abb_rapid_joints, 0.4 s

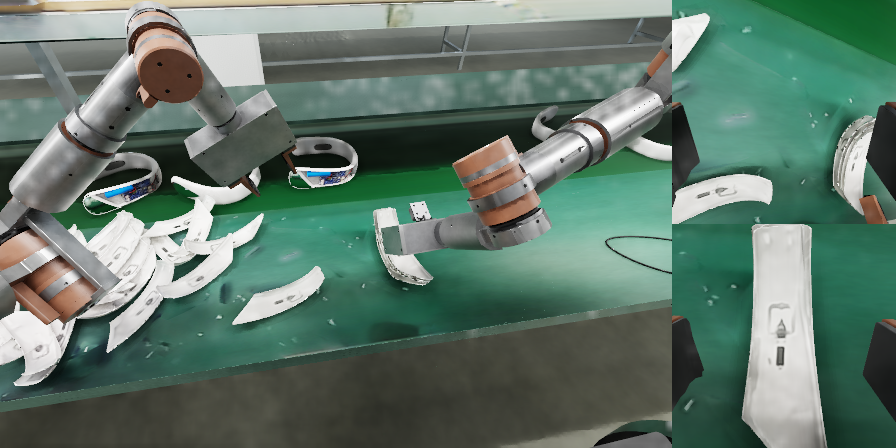R joints 13 66 -5 -124 57 96 109, 542 -224 103, 69 5 -72, 5 -100 -2, 72. L joints -158 -98 137 -84 -40 105 -91, 652 14 192, 30 -32 -90, 19 -90 39, 71. Torso joints 333. Base. Head -10 43. Camera 149 -15 532, 72 -13 -68, -18 -98 0
T_ROB_R: MoveAbsJ [12.6,66.2,-5.0,-123.8,57.2,96.0,109.2], vmax, fine, tool0;
T_ROB_R: g_MoveTo 72.0;
T_ROB_L: MoveAbsJ [-158.5,-98.2,137.1,-83.6,-40.4,105.1,-90.9], vmax, fine, tool0;
T_ROB_L: g_MoveTo 71.4;
Set_torso [332.8];
Set_base [0.0,0.0,0.0];
Set_head [-10.2,43.0];

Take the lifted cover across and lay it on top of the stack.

T_ROB_R: MoveAbsJ [19.3,65.3,-1.2,-125.1,65.3,97.7,108.6], vmax, fine, tool0;
T_ROB_L: g_MoveTo 71.7;
Set_head [-10.2,42.9];
